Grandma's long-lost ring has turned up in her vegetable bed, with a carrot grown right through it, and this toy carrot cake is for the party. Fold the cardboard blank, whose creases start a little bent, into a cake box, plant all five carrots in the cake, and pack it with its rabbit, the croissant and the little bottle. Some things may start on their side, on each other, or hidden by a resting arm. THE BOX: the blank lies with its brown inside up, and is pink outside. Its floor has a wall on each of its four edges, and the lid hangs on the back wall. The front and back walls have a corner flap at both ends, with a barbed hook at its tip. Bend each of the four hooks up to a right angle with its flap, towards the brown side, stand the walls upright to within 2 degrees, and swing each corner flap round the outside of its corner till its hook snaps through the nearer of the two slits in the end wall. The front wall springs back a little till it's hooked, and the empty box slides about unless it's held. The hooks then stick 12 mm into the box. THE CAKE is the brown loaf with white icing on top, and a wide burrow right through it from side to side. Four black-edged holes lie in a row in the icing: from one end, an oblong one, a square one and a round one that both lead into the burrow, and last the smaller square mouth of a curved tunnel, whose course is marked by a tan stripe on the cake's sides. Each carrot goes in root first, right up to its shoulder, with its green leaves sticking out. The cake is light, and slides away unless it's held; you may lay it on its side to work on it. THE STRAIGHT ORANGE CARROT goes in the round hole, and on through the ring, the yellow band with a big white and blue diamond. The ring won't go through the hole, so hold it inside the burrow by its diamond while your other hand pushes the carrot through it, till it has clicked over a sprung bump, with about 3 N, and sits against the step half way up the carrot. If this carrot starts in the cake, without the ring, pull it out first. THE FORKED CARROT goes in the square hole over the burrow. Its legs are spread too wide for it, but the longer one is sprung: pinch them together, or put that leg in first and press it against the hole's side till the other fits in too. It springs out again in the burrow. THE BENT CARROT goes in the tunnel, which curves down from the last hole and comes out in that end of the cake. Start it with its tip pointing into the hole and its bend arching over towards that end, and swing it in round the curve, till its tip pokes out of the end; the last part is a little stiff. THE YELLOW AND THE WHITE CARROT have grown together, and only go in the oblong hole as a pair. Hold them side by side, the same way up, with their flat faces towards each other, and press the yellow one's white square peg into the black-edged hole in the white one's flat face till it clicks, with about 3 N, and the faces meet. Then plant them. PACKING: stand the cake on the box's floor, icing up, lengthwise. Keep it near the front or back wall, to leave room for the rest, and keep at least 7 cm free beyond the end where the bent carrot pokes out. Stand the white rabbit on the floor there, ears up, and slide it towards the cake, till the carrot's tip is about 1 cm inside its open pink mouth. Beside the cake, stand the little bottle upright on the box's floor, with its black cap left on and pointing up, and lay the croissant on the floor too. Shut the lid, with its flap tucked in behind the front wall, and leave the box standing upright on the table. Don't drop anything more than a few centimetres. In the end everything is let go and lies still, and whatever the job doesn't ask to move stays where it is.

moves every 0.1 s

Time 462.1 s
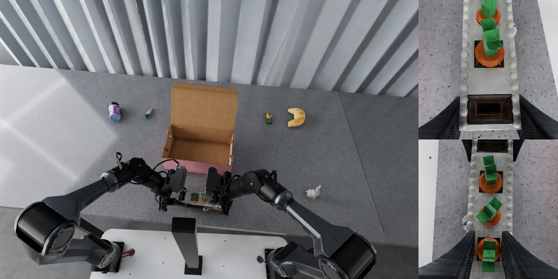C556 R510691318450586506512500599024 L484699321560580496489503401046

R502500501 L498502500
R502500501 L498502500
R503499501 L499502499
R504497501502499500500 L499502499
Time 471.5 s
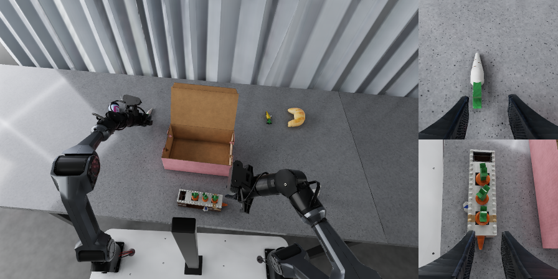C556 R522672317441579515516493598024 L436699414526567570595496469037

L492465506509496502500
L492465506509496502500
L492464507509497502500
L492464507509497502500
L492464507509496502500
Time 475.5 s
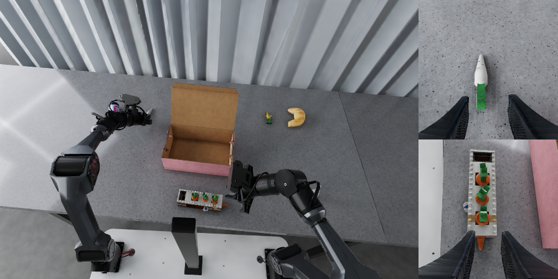C556 R522672317441579515516493598024 L436698414524567571595497470037

L495470505508498501500
L495471504507498501500
L494471504507498501500
L494471504507498501500
L494471504507498501500
L495471504507498501500
L495471504507498501500
L495471504507498501500
L494471504507498501500
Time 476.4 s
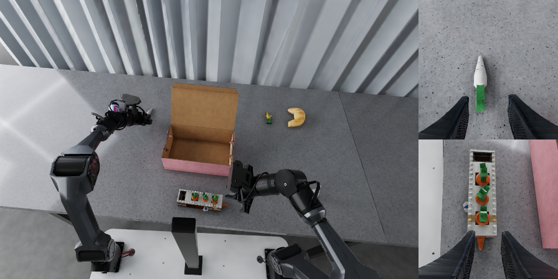C556 R522672317441579515516493598024 L436698414525566571595497470037

L494471504507498501500
L495476504506498501500
L496480504505498501500
L496480504505498501500
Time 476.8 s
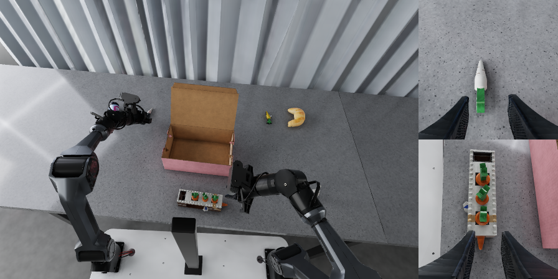C556 R522672317441579515516493598024 L436696414524565572595498470037

L495480504505498501500
L495480504505498501500
L495480504505498501500
L495480504505498501500
L495480504505498501500
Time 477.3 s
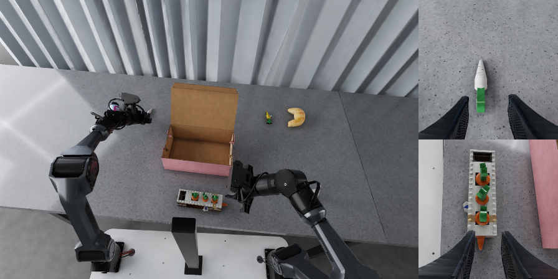C556 R522672317441579515516493598024 L436696414524565572595497470037

L495480504505498501500
L495480504505498501500
L495480504505498501500
L495480504506498502500
L495480504505498502500
L495480504505498502500
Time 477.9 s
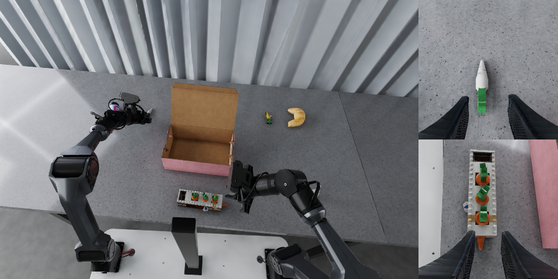C556 R522672317441579515516493598024 L435696414524565572595498470037

L496481504505498501500
L496480504505499501500
L497480504506499501500
L496475505507498501500
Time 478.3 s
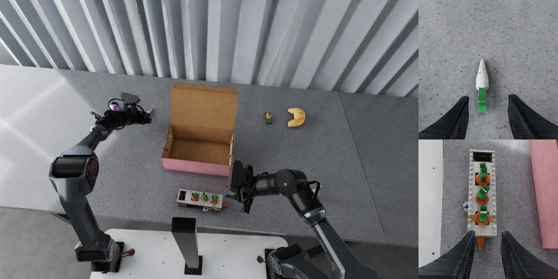C556 R522672317441579515516493598024 L435696414524565572595498470037

L495470507508498501500
L493467507509497501500
L493465508510497502500
L493467508509497502500
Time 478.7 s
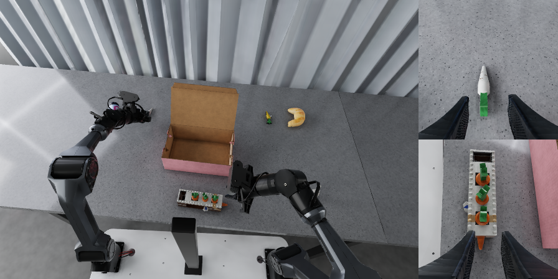C556 R522672317441579515516493598024 L435693415523563574596499471037

L494472507508498501500
L495476505506498501500
L495479504505498501500
L497487503503499500500
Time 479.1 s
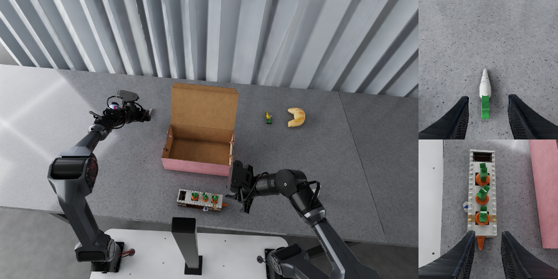C556 R522672317441579515516493598024 L435692415523563575596500471037

L498494501501499500500
L498494501
L498494501
L498493501
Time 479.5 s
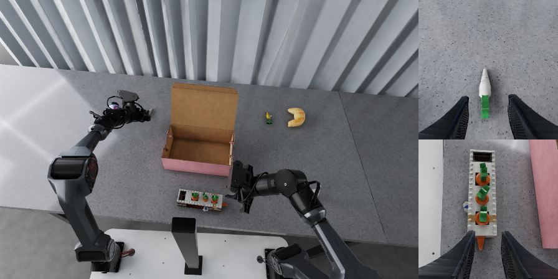C556 R522672317441579515516493598024 L435692415523563574596499471037

L498493501
L498493502
L498493502
L498493501
L498492501
L498492502
L498492502
L498492502
L498492502
L498492502
L498492502
L498492502
L498492502
L498492501
L498493501
L498493501
L498493501
L498493501
L498493501
L498493501
L498493501
L499494501
L499495501
L499495501
L499498502
L499501503
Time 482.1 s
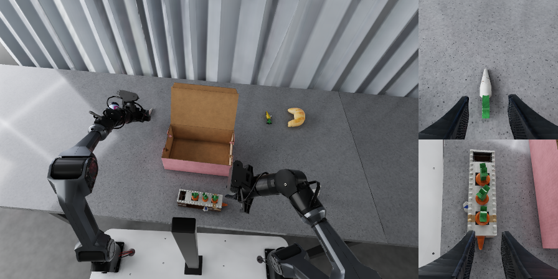C556 R522672317441579515516493598024 L435692415523562575596500471037

L499510505
L500519507
L500530507500501501500
L501536507
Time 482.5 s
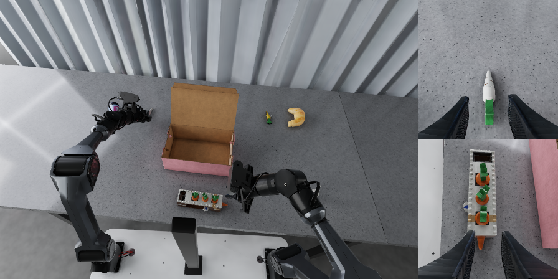C556 R522672317441579515516493598024 L434697418522561576596501472037

L502534505
L503530504
L504520502
L505512500499503499500
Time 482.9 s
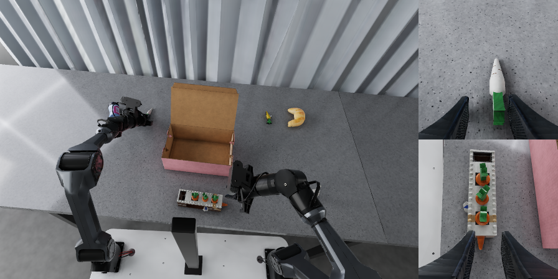C556 R522672317441579515516493598024 L433705420519561577596502474037

L507506499499503498500
L508503498499504498500
L509502498499504498463
L508502498499504498463
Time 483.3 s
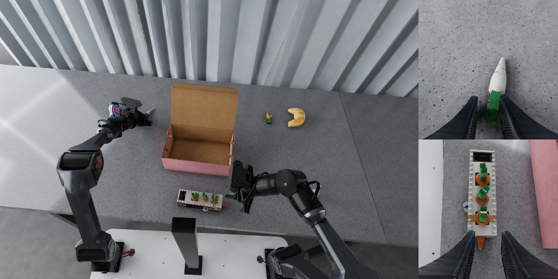C556 R522672317441579515516493598024 L433705420519561577597503474015

L508502498499504498479
L509502498499504498493
L509502498499504498493
L509502498499504498493
L508502498499504498493
L509501498499504498493
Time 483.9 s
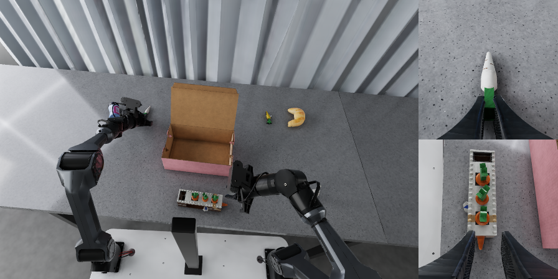C556 R522672317441579515516493598024 L433706420519561577597502474008

L508501498499504498493
L508501498499504498493
L508496498499504499493
L508491498499503499493
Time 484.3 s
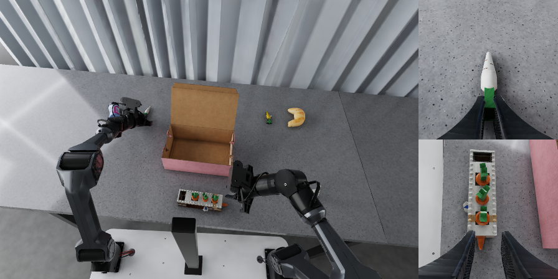C556 R522672317441579515516493598024 L433706420519562576597502474008

L507478498500503498493
L507464498500503499493
L507463499501503499493
L505469499
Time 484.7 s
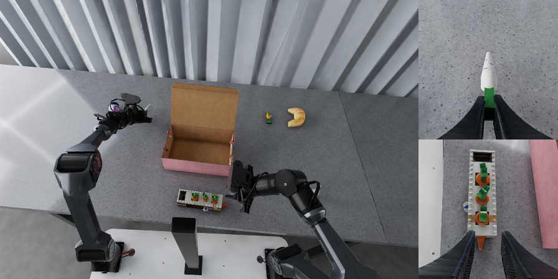C556 R522672317441579515516493598024 L434699419522563575596500472008

L504481499
L503489500
L502490501
L502490502
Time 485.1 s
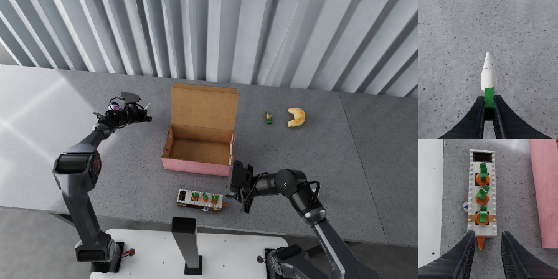C556 R522672317441579515516493598024 L434698419523563574596500471008

L502490502
L502490502
L502490502
L502490502
L502490502
L502490502
L502490502
L502490502
L502491501
L502494501
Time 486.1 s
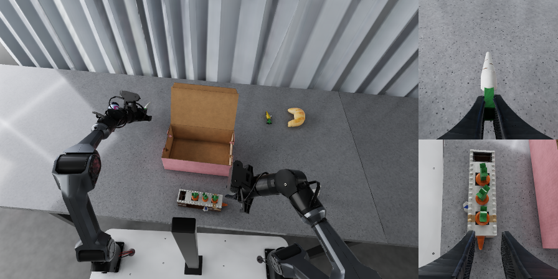C556 R522672317441579515516493598024 L434696419523563575596500471008

L502496501
L502496501
L502496501
L502497500
L502497500
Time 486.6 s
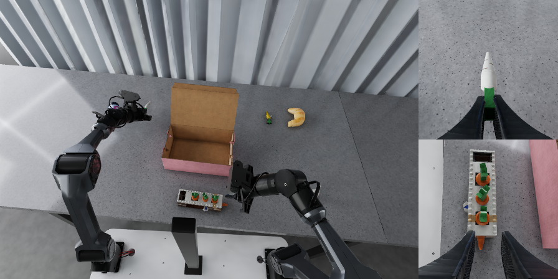C556 R522672317441579515516493598024 L434696419523562575596500471008

L502497500
L502497500
L502497500
L502497500
L501498500
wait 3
L501491500
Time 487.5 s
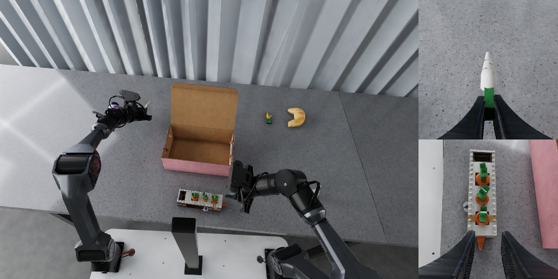C556 R522672317441579515516493598024 L435695419523562575596500471008

L501482499
L506464489503501500493
L511449479506502500493
R499500500500501500512 L516442467509503500493
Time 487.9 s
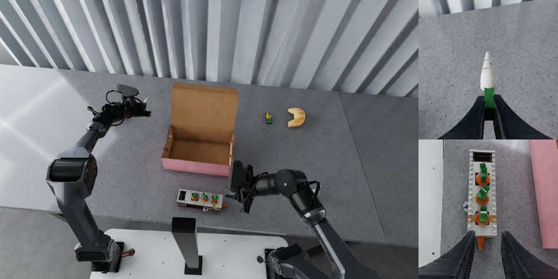C556 R522672317441579515516493598027 L437681415524558578595502469008

R499500500499502500512 L519444460509503500493
R495498502492510503506 L518450454508503501493
R492496504486517506500 L518454452508503500493
R487494506478526508500 L516459449508503500493
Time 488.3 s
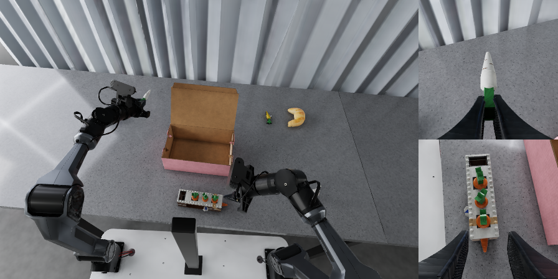C556 R520671318439578516532506595036 L444657396529546584593507463008

R483494507473532510500 L515464448508503500493
R481494508469535511500 L513469445508503500493
R480494509468536512500 L512474444508503499493
R480494509467536511500 L512483444508504501493
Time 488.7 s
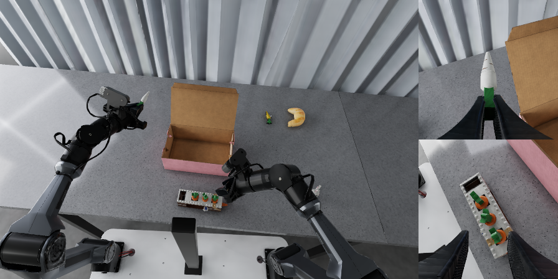C556 R516669320436575514559537572036 L448643377534535587591511460008

R480494509467536511500 L513491446507505503493
R480494508467535511500 L517503452506508509493
R480494508467535510500 L521513459504510514493
R479493507467534510500 L525526468503514522493
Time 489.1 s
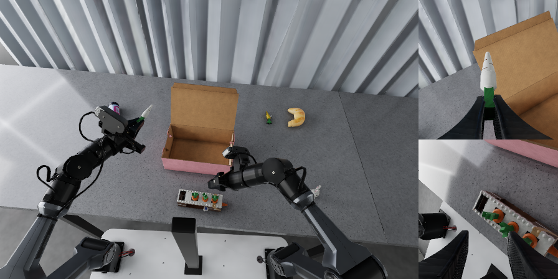C556 R510668323433573513574565518036 L456638354544528586581529449008

R479493507467534510500 L528534475502516528493
R479492506466533510500 L529541482502518534493
R480492506466533509500 L528544486503520538493
R480492506466533509500 L525544489506521540493
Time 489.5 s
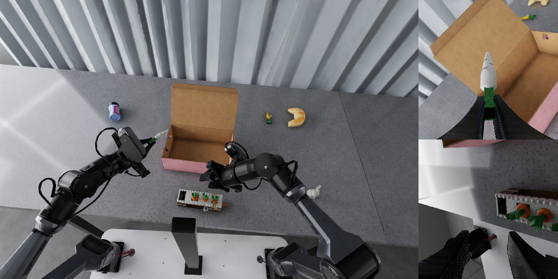C556 R504666324430571512565570470036 L463646343551538577554556437008

R479492506466533508500 L524543489508522541493
R479492505465532508500 L521540490511522541493
R479492504465532508500 L519538491513522540493
R479492503465531508500 L517535493516522540493
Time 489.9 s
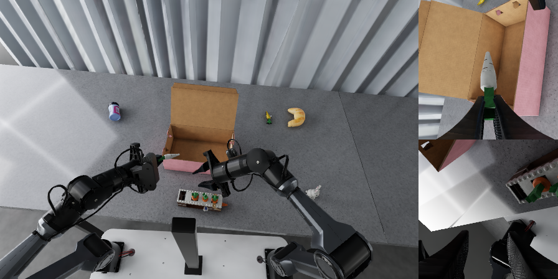C556 R498665325428569510539552424036 L468654335552549569506579439008

R479492503465531507500 L517533494518523539493
R480492502466529507500 L516530495520524538493
R481492501467528506500 L517528496522524538493
R485492501475521505500 L518524496525525537493
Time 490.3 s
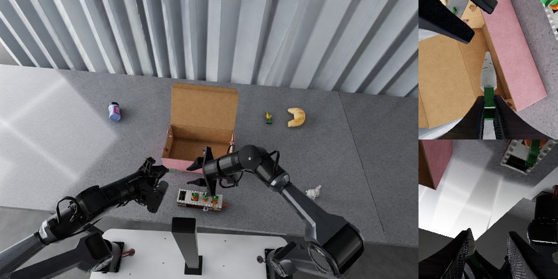C556 R492664325427568508507519402036 L471659329552553567460585464008

R489493501483515504500 L518521497527525536493
R494494500492508503500 L518517499525522532493
R496495500498504502500 L518515500523520528493
R498495500 L515514503516513520493
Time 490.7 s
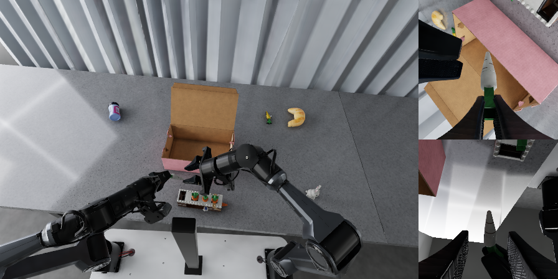C556 R490664325426567507497507400036 L474660326554549569434575499008

R498495499 L512514505510508515493
R499495499 L510514506505504510493
R499495499 L509514507503502508493
R499496500 L508515508502502508493
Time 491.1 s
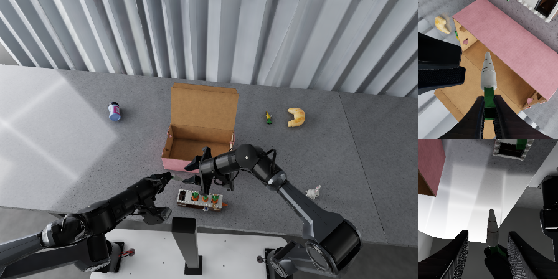C556 R490664325426567507497507400036 L475660325555547569431572506008

R499496500 L508515508501501507493
R499495499 L508515508501501507493
R499495500 L508515508501501507493
R499495499 L508515508501501507493
R499495499 L508515508501501507493
R499495500 L508515508501501507493
R499495500 L508515508501501507493
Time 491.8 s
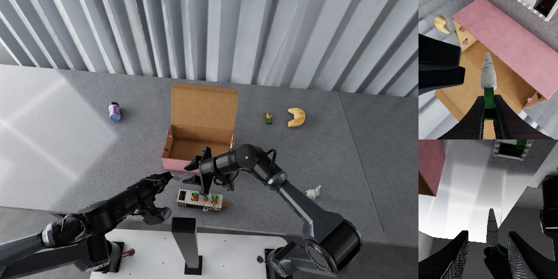C556 R490664325426567507496507400036 L475660326555547569430571507008

R499495499 L508514507501501506493
R499496499 L507511505500501505493
R499496500 L505507503
R499496500 L503504503
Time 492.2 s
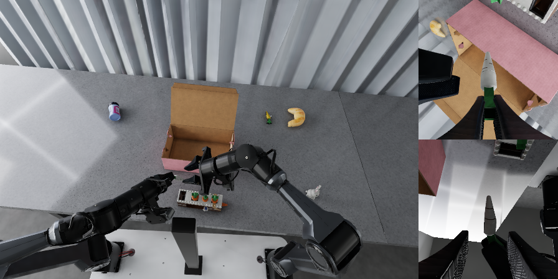C556 R490664325426567508496507400036 L476663327554549569428569508008

R499496499 L503503502
R499496499 L503503502
R499496499 L503503502
R499496499 L503503502
R499496499 L503503502
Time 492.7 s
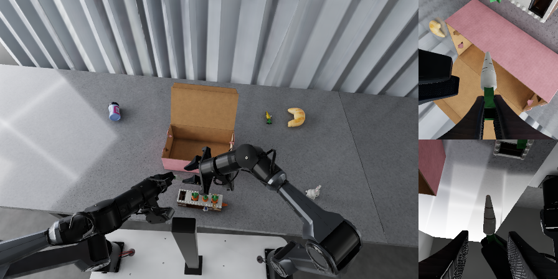C556 R489663325426567508496508400036 L476663327554549569427568508008

R500496500 L503503502
R501497500 L503503502
R501497500 L503503502
R501497500 L503503501
R501497500 L503503501
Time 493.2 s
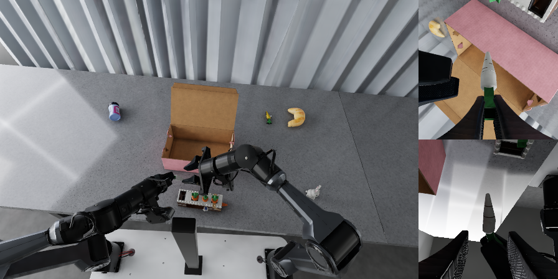C556 R489663325426567508496508400036 L476663327553549569427568508008

R501497500 L503502501
R501497500 L502502501
R501497500 L502502501
R498499500 L502501501
R496501500 L502502501
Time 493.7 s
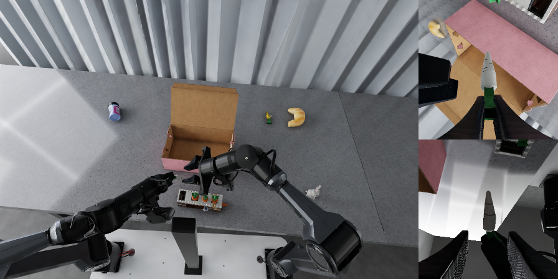C556 R489663325426566509496508400036 L477663327553549569427568508008

R491506500 L502502501
R488510500 L502502501
R490511501 L502502501
R493511501 L502502501
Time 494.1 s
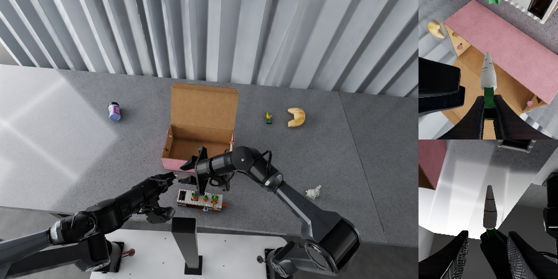C556 R486664326425565510496510401036 L477664327553550569427568508008

R495511501
R495511500
R491515500
R487518501
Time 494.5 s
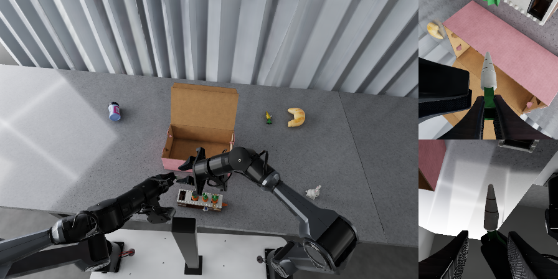C556 R484665326425565510496510401036 L477664327553550568426567508008

R489516501
R493513500
R497509499
R498507499
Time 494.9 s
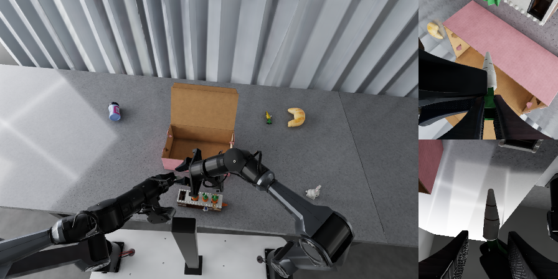C556 R482667326425565510496510401036 L477664327553550568427567508008

R499507499499499499464
R499507499499499499464
R500506499499499499480
R500506500499499499488
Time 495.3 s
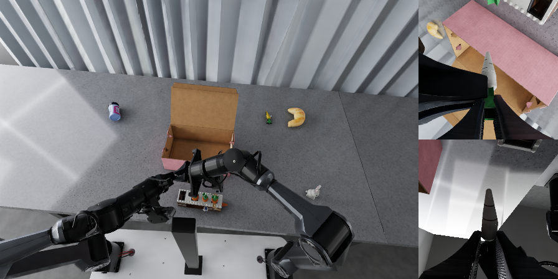C556 R482668326425565509496510401014 L477664327553550569426567507008

R500506500499499499488
R500506500499499499488
R500506500
R500506500
R500506500
R501505499
